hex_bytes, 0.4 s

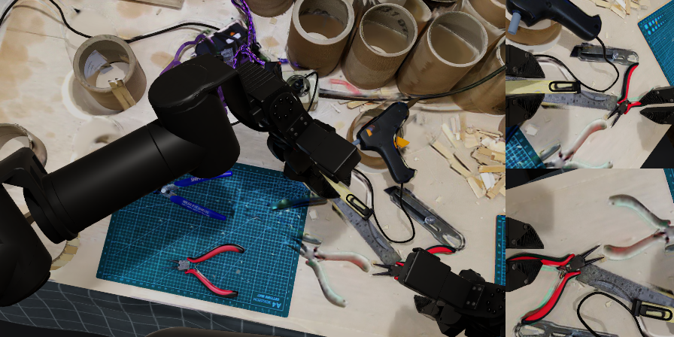R 267 835 -15, -15 99 8, 47 0 88, 14. L 131 824 150, 50 80 -33, -66 11 -74, 21. Camera 851, 0 98 21, 100 0 0

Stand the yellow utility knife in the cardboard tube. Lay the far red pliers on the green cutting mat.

80B7FF7BC8087FC800FFF8218027CC7F88007FCFFF
